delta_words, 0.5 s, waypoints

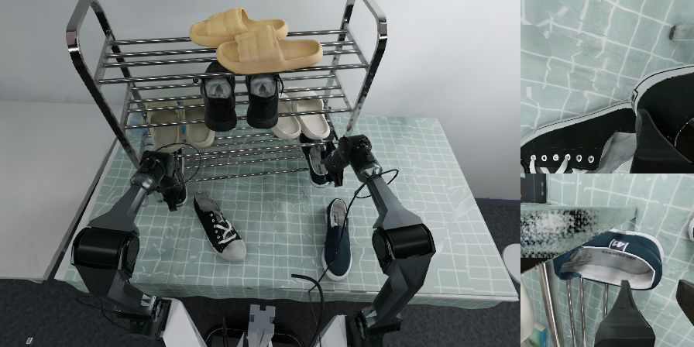R 236 732 527, -6 94 33, 17 33 -93, 48. L -250 785 448, -3 99 12, -23 -12 97, 20. Camera 907, 2 82 57, 100 -3 0

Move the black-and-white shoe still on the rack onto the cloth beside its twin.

R right 0 cw 1 open 1 L down 4 near 2 tipnear 1 close 20
